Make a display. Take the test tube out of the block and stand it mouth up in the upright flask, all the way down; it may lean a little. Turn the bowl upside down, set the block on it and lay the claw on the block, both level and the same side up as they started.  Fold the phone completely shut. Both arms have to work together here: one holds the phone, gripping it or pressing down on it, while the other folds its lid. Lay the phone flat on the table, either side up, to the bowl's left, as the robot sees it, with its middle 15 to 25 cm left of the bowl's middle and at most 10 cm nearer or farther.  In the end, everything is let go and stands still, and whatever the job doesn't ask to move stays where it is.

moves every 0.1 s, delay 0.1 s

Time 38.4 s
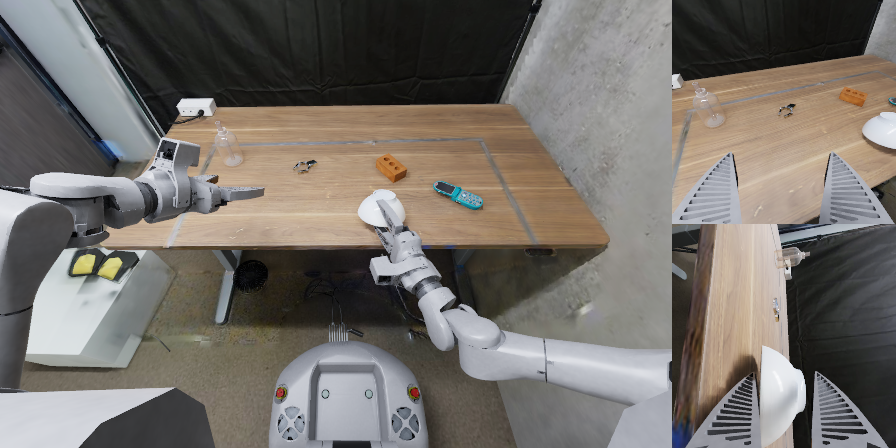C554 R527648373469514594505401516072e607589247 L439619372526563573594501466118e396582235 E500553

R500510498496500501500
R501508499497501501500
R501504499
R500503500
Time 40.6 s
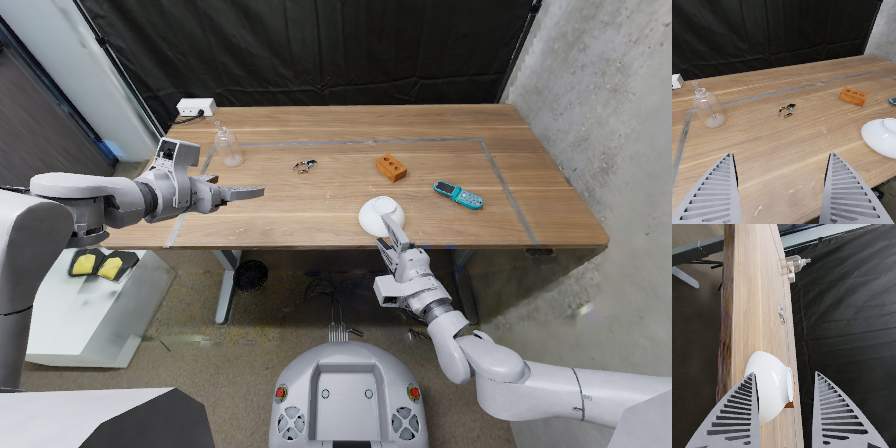C554 R528645358470519594508403522073e614582241 L439619372526563573594501466118e396582235 E500553

R536486518485504506500
R546493529481505508500
R554498536478505509500
R557501534478505509504
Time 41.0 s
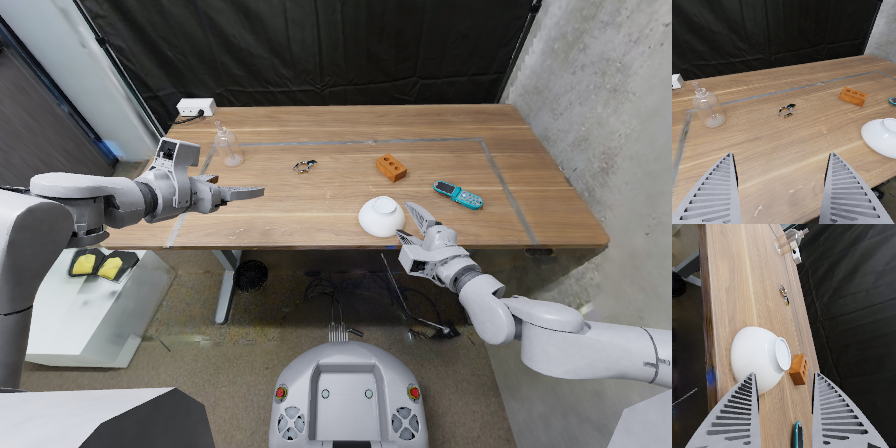C554 R544643366474540588521413545073e625568245 L439619372526563573594501466118e396582235 E500553

R557502530478505509505
R554501526481505507500
R549497525484505506500e504484506
R551505518479506508500
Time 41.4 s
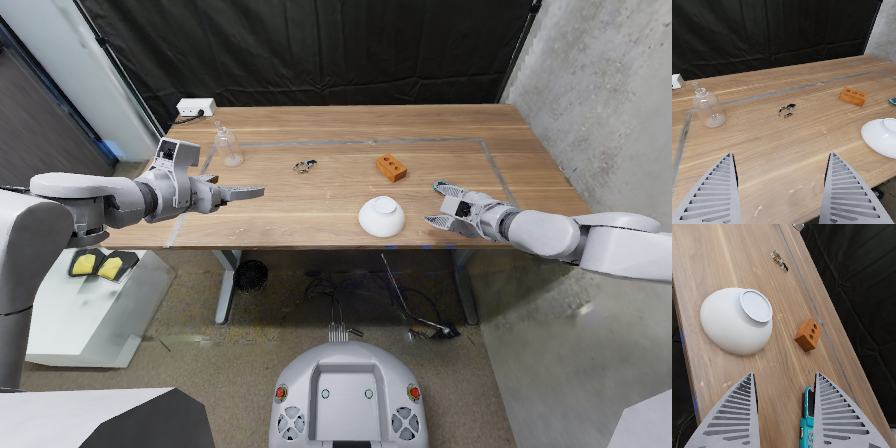C554 R566643379474561575535434566076e631553252 L439619372526563573594501466119e396582235 E500553

R557510515475506510500
R561496526477507510500
R560491529478508511500
R552493525481508510500e474533549
